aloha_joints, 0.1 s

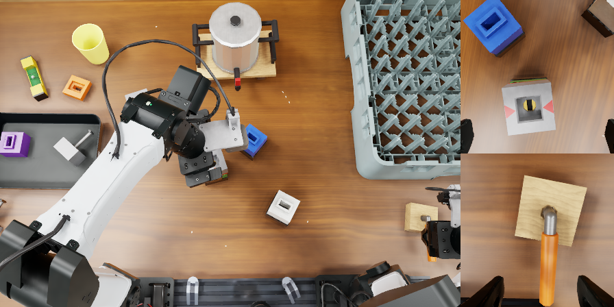R joints -64 66 41 -61 -10 -63, 107 -394 92, 18 2 -98, -1 -100 -3, 54. L joints -25 91 73 -61 17 51, 266 64 155, 3 -35 -93, -98 -20 4, 92. Camera 33 24 898, 30 0 -95, -1 -100 -1
[-0.431, 1.590, 1.270, -1.058, 0.296, 0.882, 0.99, -1.113, 1.153, 0.719, -1.061, -0.174, -1.098, 0.58]

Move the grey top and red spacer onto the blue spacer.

[-0.545, 1.765, 1.435, -1.183, 0.039, 0.744, 0.99, -1.116, 1.155, 0.752, -1.071, -0.173, -1.103, 0.58]
